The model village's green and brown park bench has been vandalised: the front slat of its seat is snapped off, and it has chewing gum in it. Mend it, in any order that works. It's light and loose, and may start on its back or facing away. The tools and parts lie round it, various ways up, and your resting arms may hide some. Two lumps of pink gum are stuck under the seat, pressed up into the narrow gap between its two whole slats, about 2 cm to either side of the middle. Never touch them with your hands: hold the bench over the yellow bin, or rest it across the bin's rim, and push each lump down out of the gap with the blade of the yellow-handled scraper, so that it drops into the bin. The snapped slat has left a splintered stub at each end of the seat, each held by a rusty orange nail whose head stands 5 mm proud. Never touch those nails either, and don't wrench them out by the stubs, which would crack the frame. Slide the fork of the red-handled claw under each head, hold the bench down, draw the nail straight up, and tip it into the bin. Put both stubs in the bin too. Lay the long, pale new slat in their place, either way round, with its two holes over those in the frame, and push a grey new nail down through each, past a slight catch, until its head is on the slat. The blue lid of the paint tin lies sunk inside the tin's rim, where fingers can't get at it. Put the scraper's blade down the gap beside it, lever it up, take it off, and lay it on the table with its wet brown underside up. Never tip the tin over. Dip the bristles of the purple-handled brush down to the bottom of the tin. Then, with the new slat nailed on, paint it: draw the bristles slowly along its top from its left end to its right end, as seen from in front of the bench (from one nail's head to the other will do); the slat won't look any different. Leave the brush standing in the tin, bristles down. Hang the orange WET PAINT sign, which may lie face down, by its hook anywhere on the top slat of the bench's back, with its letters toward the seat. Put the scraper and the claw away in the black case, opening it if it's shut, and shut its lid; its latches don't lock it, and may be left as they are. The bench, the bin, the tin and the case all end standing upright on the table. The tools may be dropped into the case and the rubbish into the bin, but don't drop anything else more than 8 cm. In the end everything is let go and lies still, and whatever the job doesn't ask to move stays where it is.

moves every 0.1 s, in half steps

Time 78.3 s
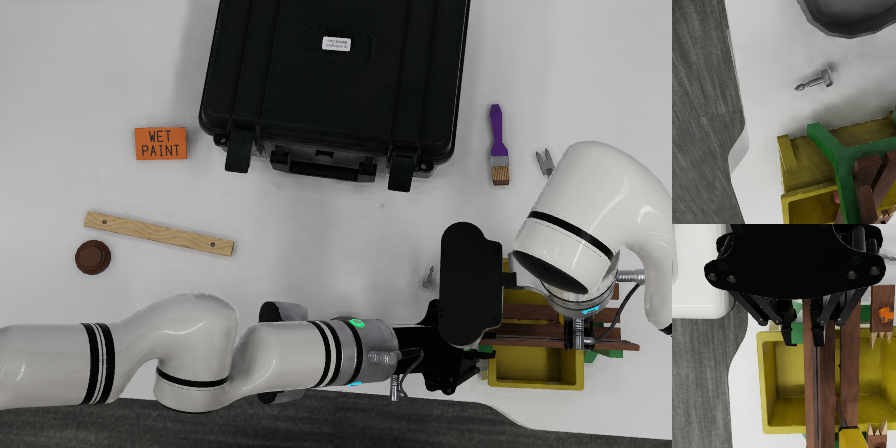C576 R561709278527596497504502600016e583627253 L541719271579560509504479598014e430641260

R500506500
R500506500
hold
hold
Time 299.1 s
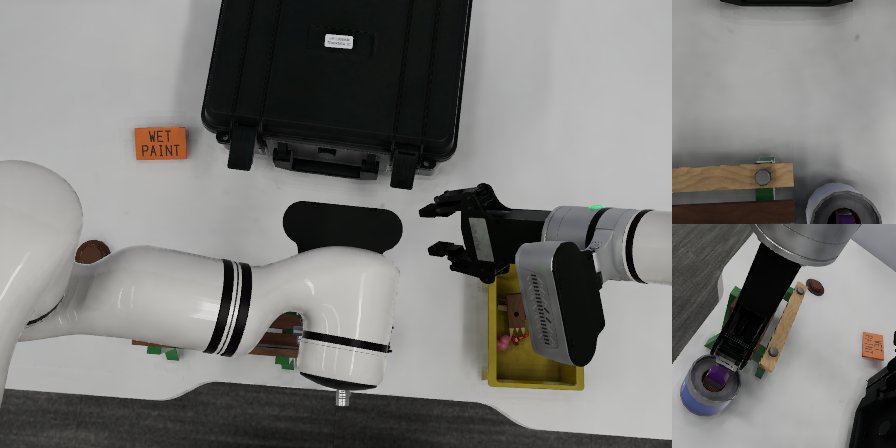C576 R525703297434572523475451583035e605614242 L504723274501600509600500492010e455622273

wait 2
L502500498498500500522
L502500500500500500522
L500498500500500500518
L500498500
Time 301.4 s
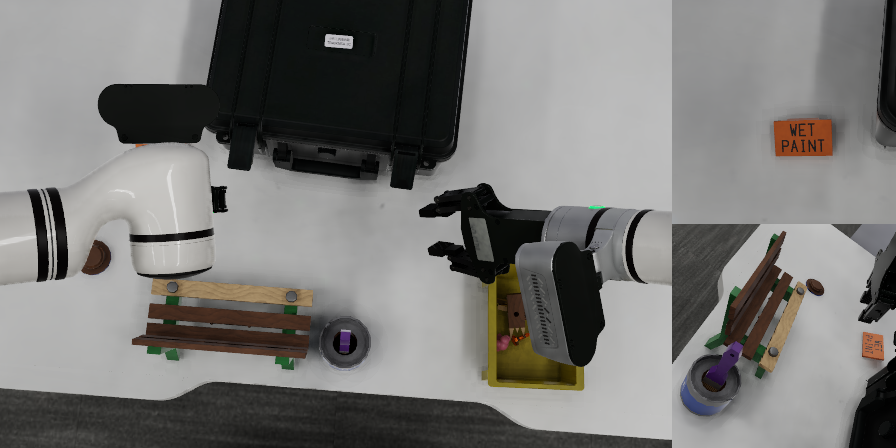C576 R525703297434572523475451583035e605614242 L456720312481593532598516509031e426620274

L395500534508492515500e456500487
L482502502
hold
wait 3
L508518513504502496500e501514494
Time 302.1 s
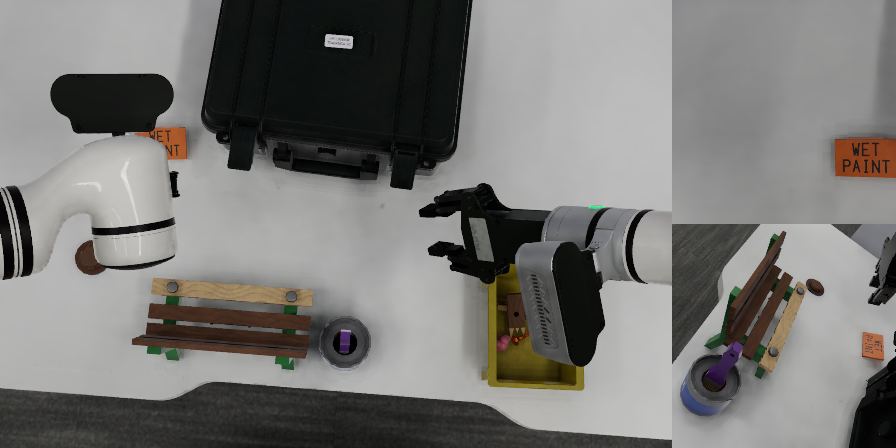C576 R525703297434572523475451583035e605614242 L448720315477591533597520512031e422620273

L523556540513506489500e508540481
L528584551517508486500e517560470
L520572534511510491500e517552474
L508534513506506497500e509524487
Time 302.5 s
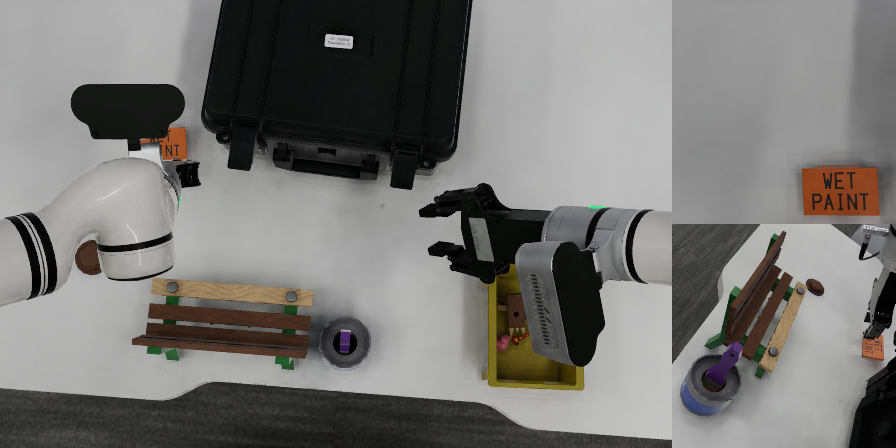C576 R525703297434572523475451583035e605614242 L452733323486589543599512507031e424629268

L502508502
hold
hold
hold
hold
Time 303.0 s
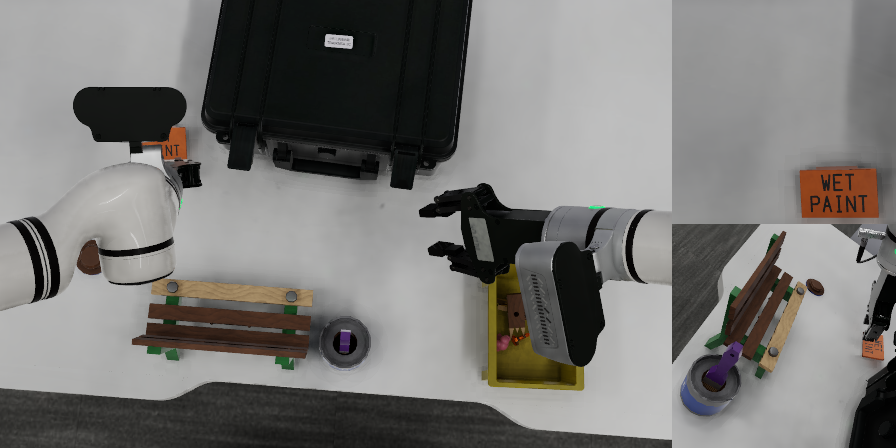C576 R525703297434572523475451583035e605614242 L453733323487589544599511507031e424630268

L500502500500500500530
L498500500500500500530
L498500500500500500520
hold
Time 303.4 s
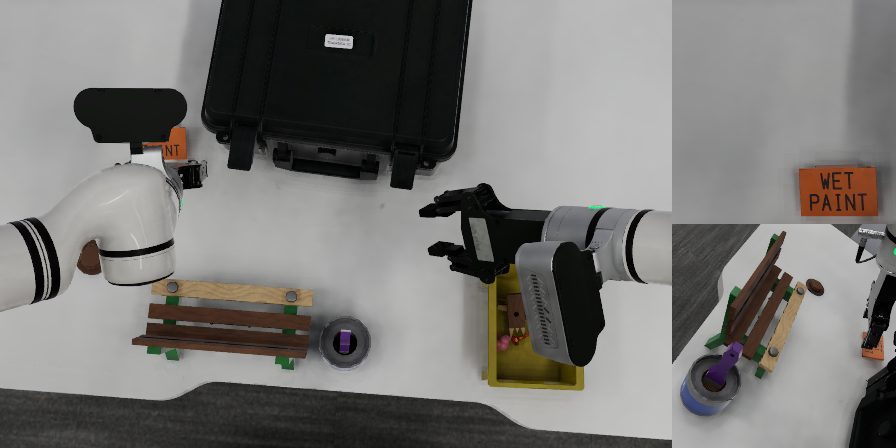C576 R525703297434572523475451583035e605614242 L453734323487589544599511507060e424630268

hold
hold
L499504506e504500502
L498514518e516504502
L500522532e528508503
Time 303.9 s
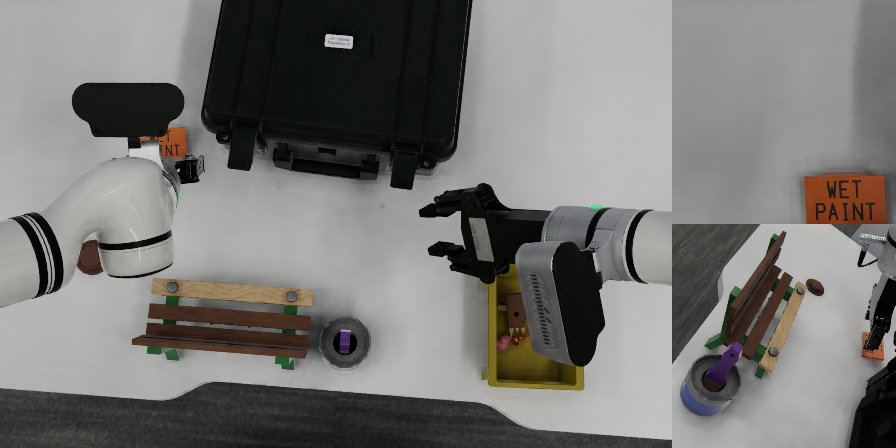C576 R525703297434572523475451583035e605614242 L452735326486589544599512507060e426630268

L500524540e534510502
L500518538e534510500
L503510526e524506501
L505504511e512502501
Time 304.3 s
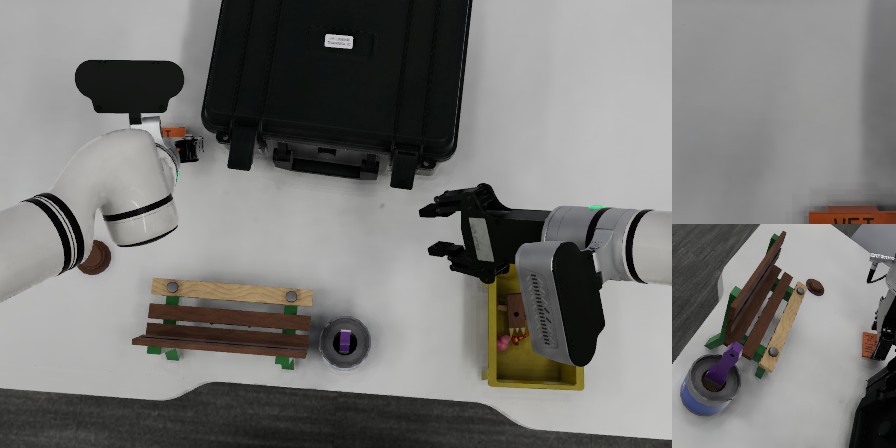C576 R525703297434572523475451583035e605614242 L451739332486589544599512507060e431632268

L504502504
L506500499
L506500499
L506500499
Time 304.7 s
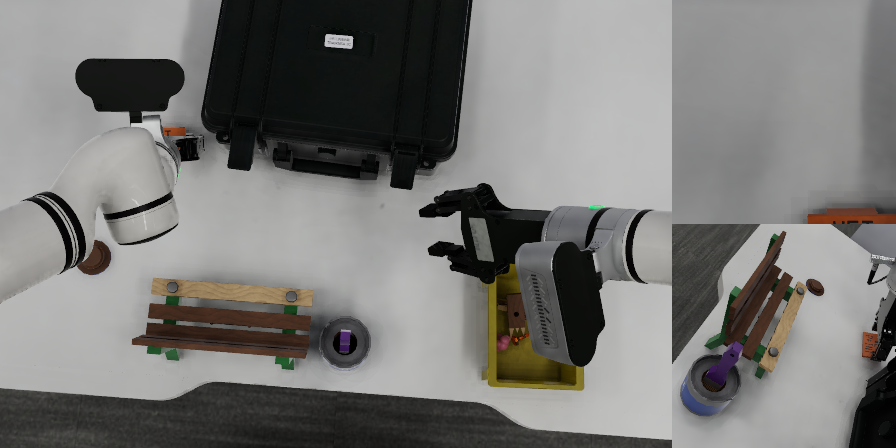C576 R525703297434572523475451583035e605614242 L451739333486589544599512507060e431632268

hold
hold
hold
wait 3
L498504502
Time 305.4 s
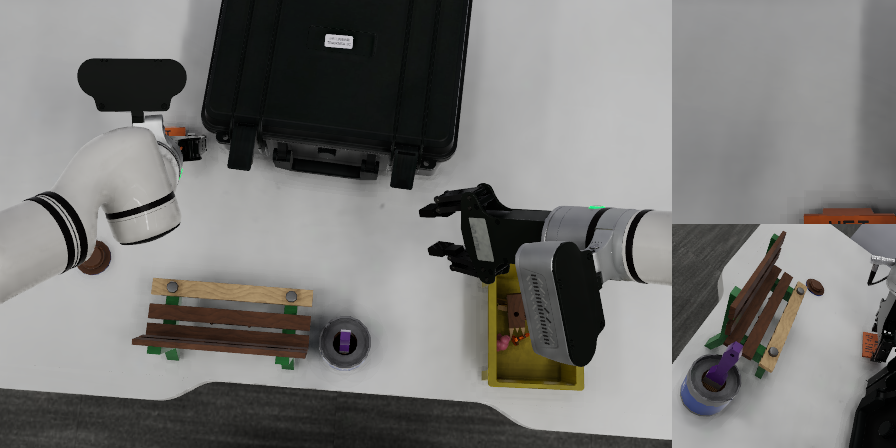C576 R525703297434572523475451583035e605614242 L451739333487589544599512507060e431632268

L498508504
L502508504
L504506504
L502504502
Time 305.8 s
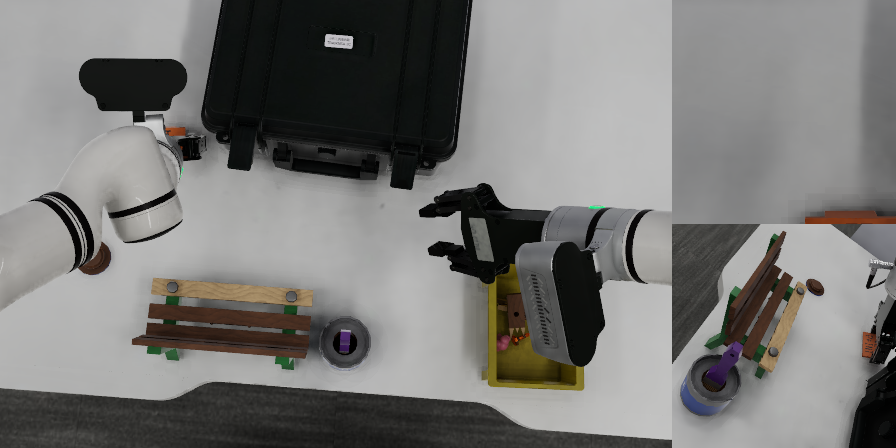C576 R525703297434572523475451583035e605614242 L451740333486589544599512507060e433633268

L498504502
L496504502
L496504500
L496504498
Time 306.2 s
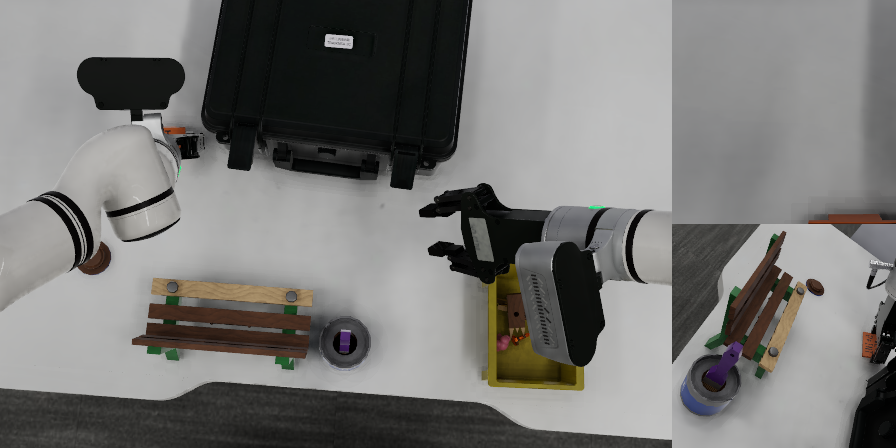C576 R525703297434572523475451583035e605614242 L451741334486589544599512507060e433633268

L494502499
L494502501
L494502503502502496500
L494504503501504490500
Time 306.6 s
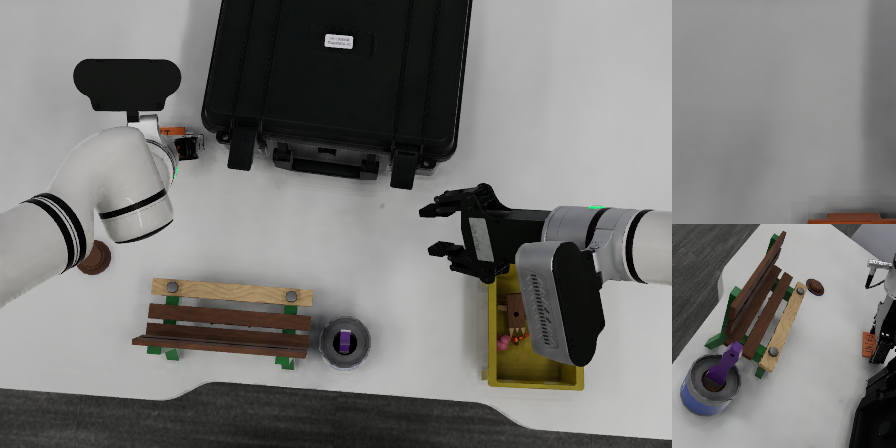C576 R525703297434572523475451583035e605614242 L450741334489589544599509505060e431633267

L492504501501504490500
L492504501501504490500
L496504502501504488500
L492504503499504488500
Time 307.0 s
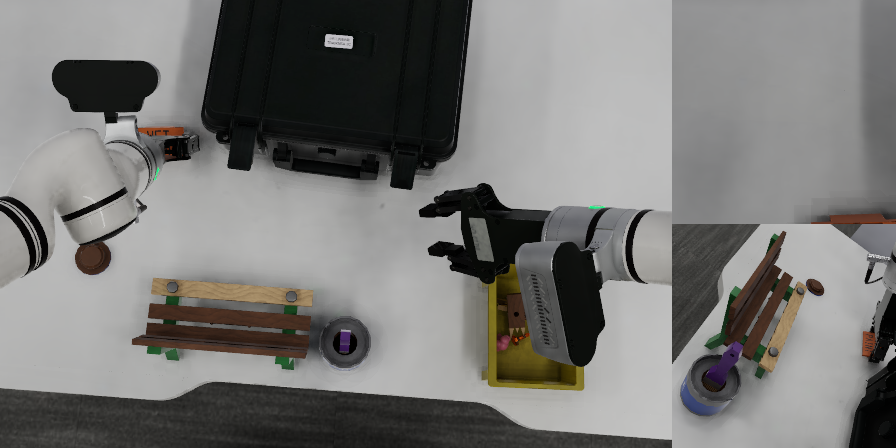C576 R525703297434572523475451583035e605614242 L450742334498590544600502502060e426633266

L494502503499502494500
L496500502
hold
hold
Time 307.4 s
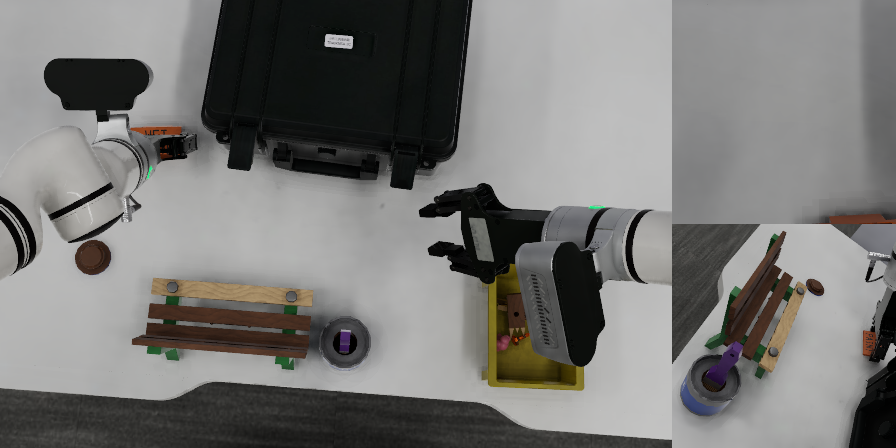C576 R525703297434572523475451583035e605614242 L449742334499590544600500502060e425633266

hold
L500500500500500500485
L500500500500500500485
L500500498500500500487
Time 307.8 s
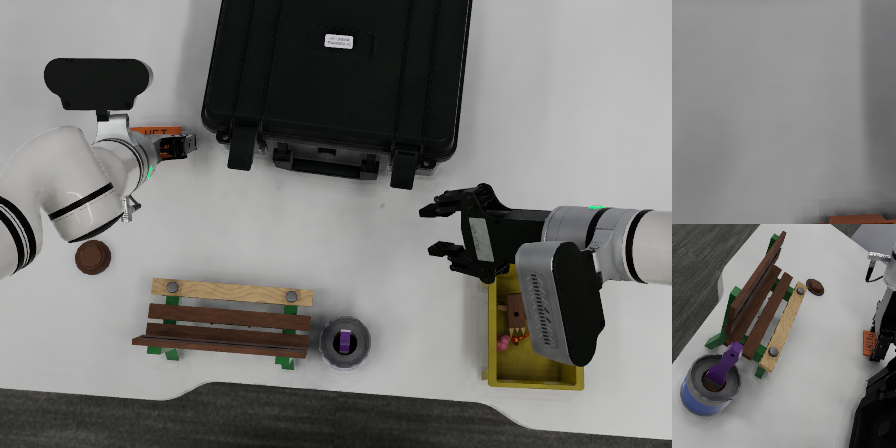C576 R525703297434572523475451583035e605614242 L449742334499590544600500502059e425633266

L500500498500500500487
L498500500500500500487
hold
hold
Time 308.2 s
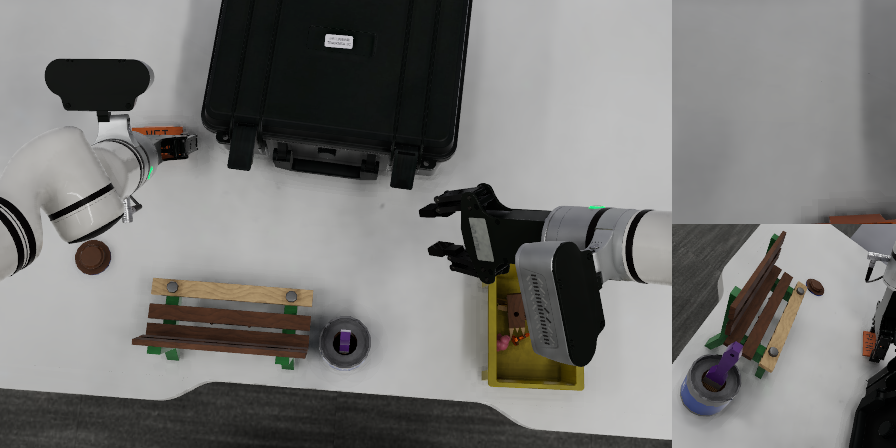C576 R525703297434572523475451583035e605614242 L449742334500590544600500501059e424632266

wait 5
L498496502502504498490e492498499
L493486511508512497490e469494493
L488472519513524494490e444488486
L484456518519536492490e423480476
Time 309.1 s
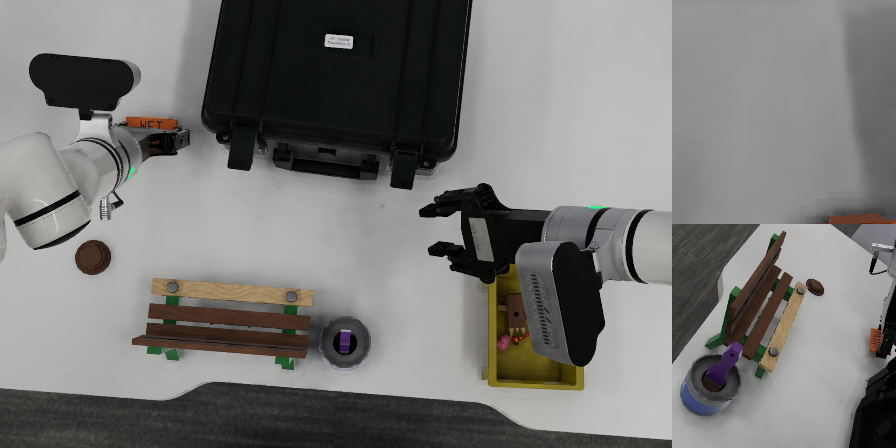C576 R525703297434572523475451583035e605614242 L448739336506587548600498492059e419631265

L481438508523542489490e404468466
L484426484525550491490e398458455
L491416457525554491490e399450445
L500412430523556493490e406442436
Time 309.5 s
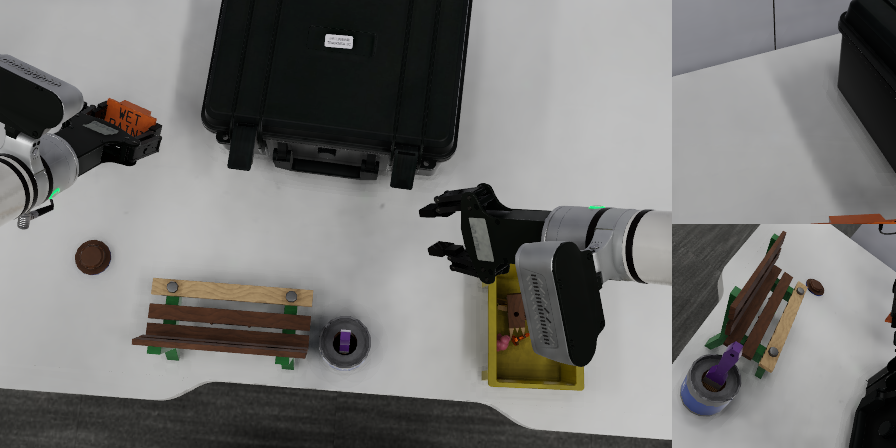C576 R525703297434572523475451583035e605614242 L445724334530577557590496457059e398623256

L510410408521554492490e418438435
L519414395517550490490e435438437
L520426395513544492490e450444445
L521442413511534495490e467454457
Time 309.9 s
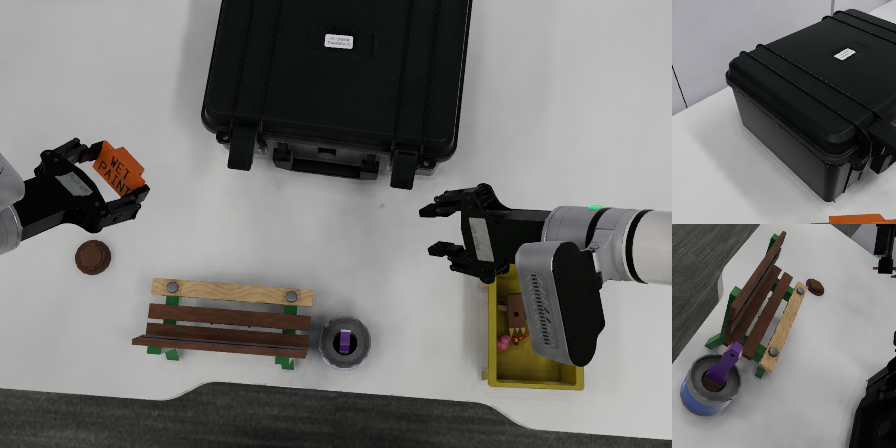C576 R525703297434572523475451583035e605614242 L449706312555566550567500426059e384610243

L516462446508520495490e481472476
L508484477500506496490e493488491
L503496494
L504498500
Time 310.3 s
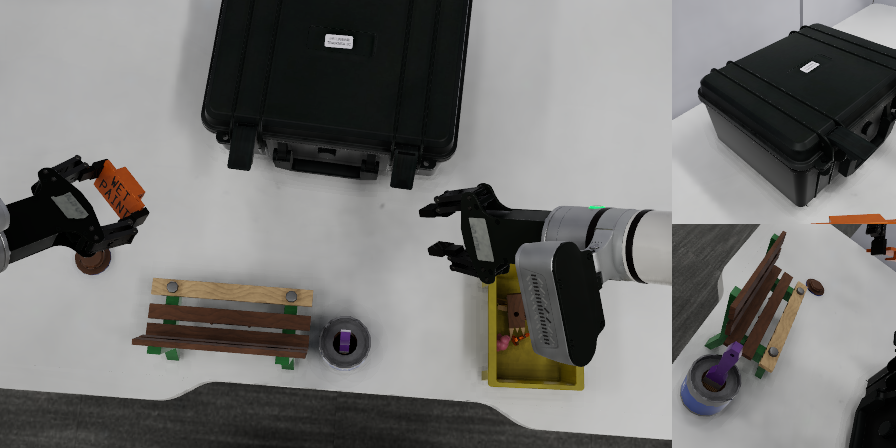C576 R525703297434572523475451583035e605614242 L450703307559565548563500422059e382607240

hold
L504498500
L504498500
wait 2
L526502497506512501490e505512506
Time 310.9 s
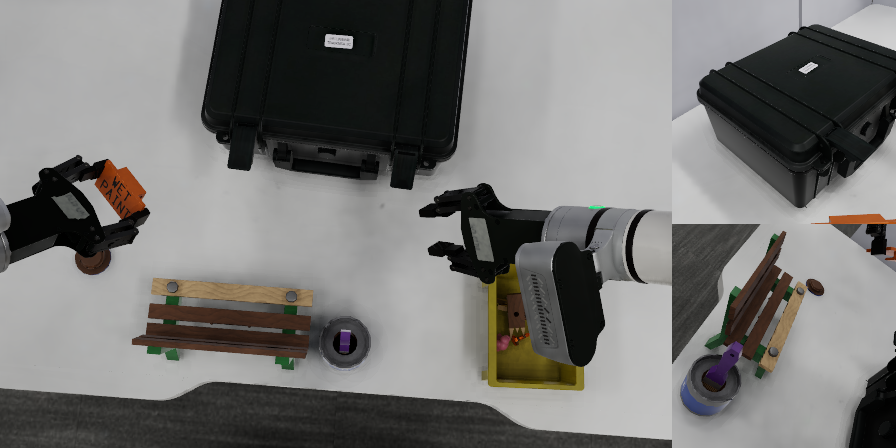C576 R525703297434572523475451583035e605614242 L451703307560565547562501421059e383609241

L591508488523538504490e520542520
L668508469543568503490e542574538
L719504445554584500490e564590547
L725500425558586500490e576590548
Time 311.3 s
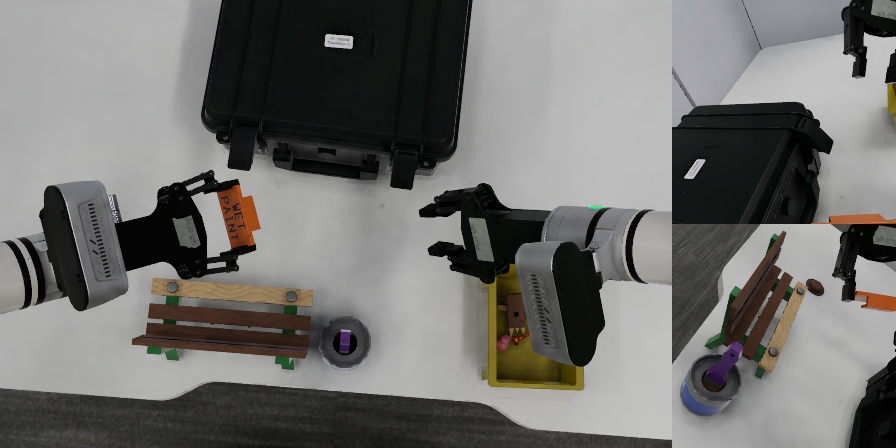C576 R525703297434572523475451583035e605614242 L484705299578554533517532407059e391621247

L692494420552574496490e575572538
L624492442536548496490e553546524
L549498474514520498490e523518509
L509502495
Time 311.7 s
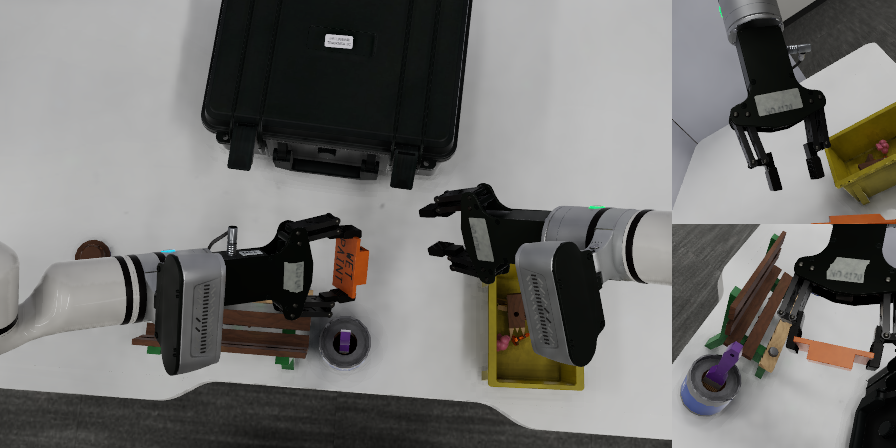C576 R525703297434572523475451583035e605614242 L506703289586547519492550414059e400630252

hold
hold
hold
R492492499504492498500e497494506
R472472497517466492500e489484523
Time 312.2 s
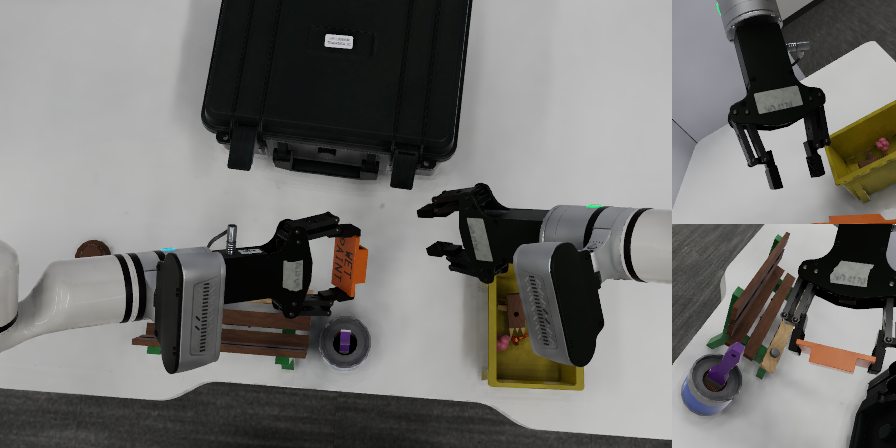C576 R524702297434572521469449580035e604613244 L505704290586547519492550414059e400630252

R449446496532434484500e475472543
R441428495542414479500e462460557
R449426492549402474500e454452559
R463430490549400470500e448448556
